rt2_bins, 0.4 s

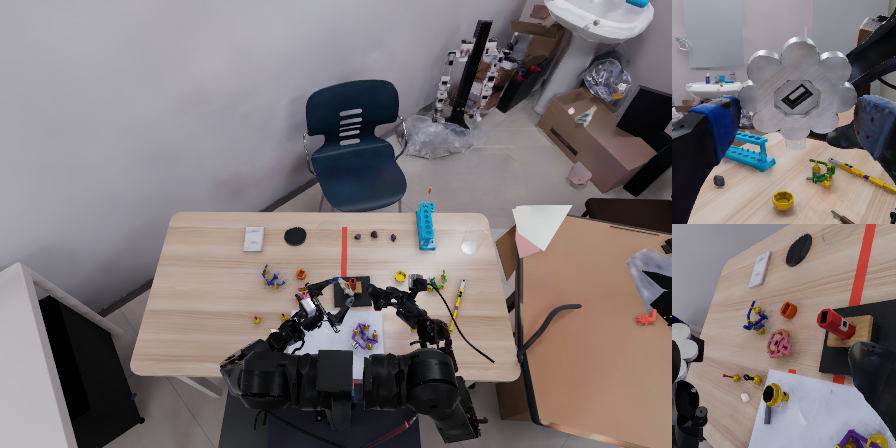R 297 -89 209, 71 62 -32, 23 -64 -74, 87. L 280 8 235, 50 -75 43, -83 -56 -2, 63. Camera -139 9 1249, 53 2 -85, 1 -100 -2

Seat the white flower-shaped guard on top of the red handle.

0 108 150 146 160 132 143 9 129 128 129 128 127 128 194
